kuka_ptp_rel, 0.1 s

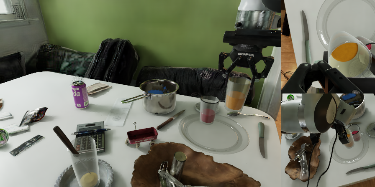R joints -1 -6 0 -147 0 144 68, 452 -12 194, 2 -1 -100, 94 34 2, 66. Camera 229 557 428, 71 -56 -43, -63 -78 -3

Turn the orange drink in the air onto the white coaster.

PTP_REL {A1 -0.33, A2 1.32, A3 -0.55, A4 2.42, A5 0.01, A6 -1.07, A7 -0.88}
GRIP(26.1)
